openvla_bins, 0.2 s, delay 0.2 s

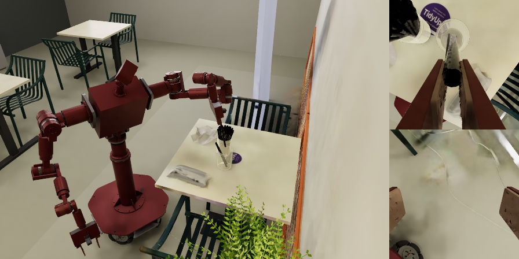R -579 672 1644, 25 94 24, -82 33 -47, 74. L 142 -43 1701, 22 80 56, 20 52 -83, 8. Base. Head 44 49. Camera 1266, 0 -83 -56

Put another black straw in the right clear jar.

128 128 128 128 128 128 255 140 174 156 127 127 128 10 128 128 128 128 128
